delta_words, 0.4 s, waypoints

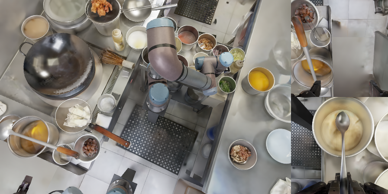R 436 1262 460, 0 100 0, 38 0 93, 14. L -528 895 -177, -43 88 19, -38 1 -92, 88. Camera 1338, 0 97 25, 100 0 0

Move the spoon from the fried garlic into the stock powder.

R down 1 open 22 L open 1
